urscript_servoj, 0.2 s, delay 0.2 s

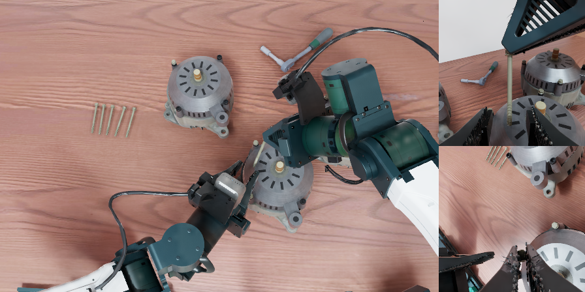R joints 27 76 66 -41 -31 10, 270 -22 238, 26 70 -67, 53 -68 -50, 8. L joints -63 55 12 35 -29 -4, 219 18 201, 84 -53 -12, -54 -84 -1, 24. Camera -3 1 921, 35 8 -93, 5 -100 -7
servoj([0.4740, 1.3300, 1.1581, -0.7216, -0.5364, 0.1824]) # right
rq_move(234) # right
servoj([-1.0963, 0.9648, 0.2173, 0.6151, -0.4997, -0.0755]) # left
rq_move(189) # left

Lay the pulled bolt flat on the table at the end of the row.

servoj([0.4781, 1.3364, 1.1669, -0.7280, -0.5405, 0.1822]) # right
rq_move(249) # right
servoj([-1.0928, 0.9678, 0.2193, 0.6172, -0.4934, -0.0762]) # left
rq_move(188) # left
